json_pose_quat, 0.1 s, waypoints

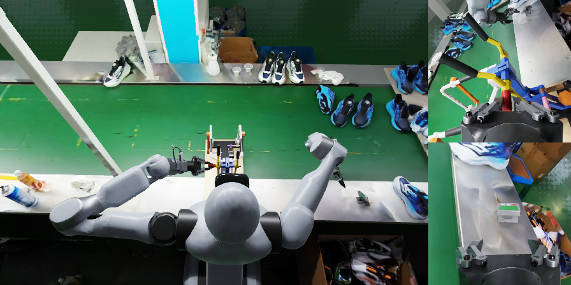R 361 -658 78, -54 -60 -59, -83 25 50, 80. L 353 69 268, 32 -75 -58, -88 -1 -47, 16. Camera -192 33 1330, 54 2 -84, 3 -100 -1
{"right": {"position": [0.361, -0.658, 0.078], "rotation": [0.451, 0.610, -0.651, 0.035], "gripper": 0.080}, "left": {"position": [0.353, 0.069, 0.268], "rotation": [0.126, 0.557, -0.692, 0.443], "gripper": 0.016}}

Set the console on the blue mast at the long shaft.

{"right": {"position": [0.356, -0.670, 0.080], "rotation": [0.450, 0.610, -0.651, 0.037]}, "left": {"position": [0.352, 0.069, 0.268], "rotation": [0.127, 0.553, -0.693, 0.445], "gripper": 0.000}}
